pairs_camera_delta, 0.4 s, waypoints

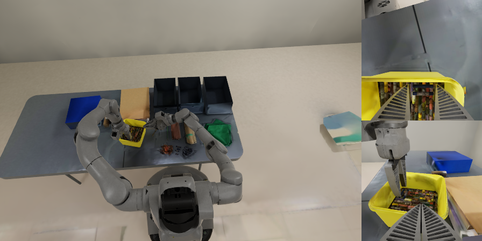R -261 46 1422, -89 24 39, 2 -83 55, 0. L -397 129 1422, 1 54 84, -98 -15 11, 47. Camera 1325, -1 -56 -83

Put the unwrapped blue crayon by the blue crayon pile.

R: position x=+0 y=+0 z=+0 | L: position x=-1 y=+8 z=+10 rotation rx=-0.1 ry=-0.1 rz=+0.1 grip=+2
